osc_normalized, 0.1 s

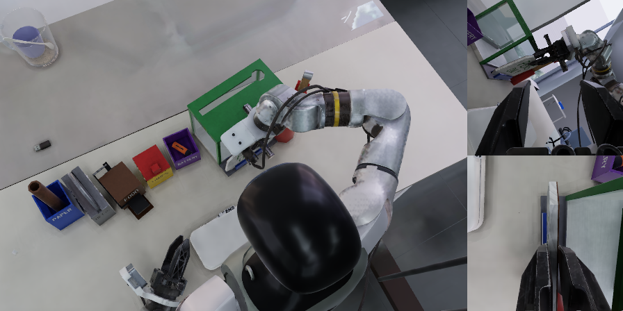R 267 -91 99, 8 28 -96, 98 14 12, 6. L 148 124 121, 63 -74 23, -47 -13 87, 40. Camera -51 124 968, 34 -19 -92, -49 -87 0

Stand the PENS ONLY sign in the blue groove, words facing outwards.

[0.012, 0.002, -0.012, -0.006, 0.033, -0.001, 1.00, 0.000, 0.000, 0.000, 0.000, 0.000, 0.000, 0.02]
